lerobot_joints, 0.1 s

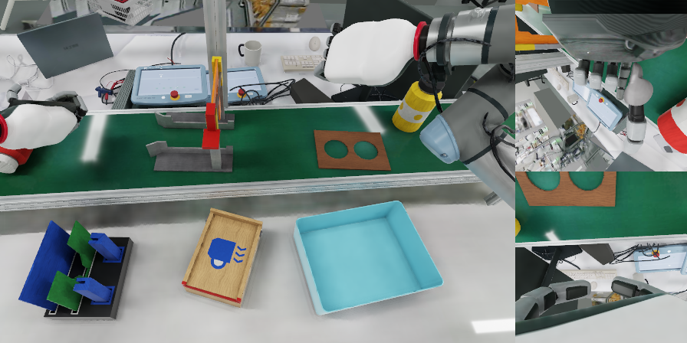R joints 72 -58 93 -21 -235 25, 717 -218 402, 48 -11 -87, 8 99 -8, 20, tips -26 101 205, -24 139 209, -33 93 138, -54 91 136, -77 93 132. L joints -63 -103 -106 -139 245 40, 726 461 314, 88 45 -15, 19 -61 -77, 94, tips 5 71 206, 4 186 204, 21 107 130, 41 110 127, 63 116 119. Camera 182 11 825, 56 -6 -83, -4 -100 5
{"right_j1.pos": 72.0, "right_j2.pos": -57.5, "right_j3.pos": 92.8, "right_j4.pos": -20.9, "right_j5.pos": -235.0, "right_j6.pos": 24.7, "right_grip.pos": 19, "right_thumb_x.pos": -26.0, "right_thumb_y.pos": 101.3, "right_thumb_z.pos": 204.8, "right_index_x.pos": -23.9, "right_index_y.pos": 139.1, "right_index_z.pos": 208.6, "right_middle_x.pos": -33.3, "right_middle_y.pos": 93.0, "right_middle_z.pos": 137.8, "right_ring_x.pos": -54.1, "right_ring_y.pos": 90.8, "right_ring_z.pos": 136.1, "right_little_x.pos": -76.9, "right_little_y.pos": 93.2, "right_little_z.pos": 131.9, "left_j1.pos": -62.9, "left_j2.pos": -103.2, "left_j3.pos": -105.8, "left_j4.pos": -138.9, "left_j5.pos": 244.7, "left_j6.pos": 39.8, "left_grip.pos": 89, "left_thumb_x.pos": 5.1, "left_thumb_y.pos": 70.6, "left_thumb_z.pos": 206.2, "left_index_x.pos": 4.3, "left_index_y.pos": 186.0, "left_index_z.pos": 204.3, "left_middle_x.pos": 20.7, "left_middle_y.pos": 106.6, "left_middle_z.pos": 130.4, "left_ring_x.pos": 41.3, "left_ring_y.pos": 109.5, "left_ring_z.pos": 126.7, "left_little_x.pos": 62.7, "left_little_y.pos": 115.6, "left_little_z.pos": 119.1}

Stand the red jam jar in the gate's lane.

{"right_j1.pos": 72.0, "right_j2.pos": -57.5, "right_j3.pos": 92.8, "right_j4.pos": -20.9, "right_j5.pos": -235.0, "right_j6.pos": 24.7, "right_grip.pos": 25, "right_thumb_x.pos": -25.9, "right_thumb_y.pos": 102.0, "right_thumb_z.pos": 204.4, "right_index_x.pos": -23.8, "right_index_y.pos": 138.5, "right_index_z.pos": 208.3, "right_middle_x.pos": -33.3, "right_middle_y.pos": 93.0, "right_middle_z.pos": 137.9, "right_ring_x.pos": -54.1, "right_ring_y.pos": 90.8, "right_ring_z.pos": 136.3, "right_little_x.pos": -76.9, "right_little_y.pos": 93.2, "right_little_z.pos": 131.8, "left_j1.pos": -68.4, "left_j2.pos": -102.8, "left_j3.pos": -94.8, "left_j4.pos": -161.6, "left_j5.pos": 235.6, "left_j6.pos": 17.2, "left_grip.pos": 96, "left_thumb_x.pos": 5.1, "left_thumb_y.pos": 70.7, "left_thumb_z.pos": 206.1, "left_index_x.pos": 4.4, "left_index_y.pos": 185.1, "left_index_z.pos": 204.4, "left_middle_x.pos": 20.7, "left_middle_y.pos": 106.6, "left_middle_z.pos": 130.2, "left_ring_x.pos": 41.2, "left_ring_y.pos": 109.5, "left_ring_z.pos": 126.6, "left_little_x.pos": 62.6, "left_little_y.pos": 115.6, "left_little_z.pos": 118.9}
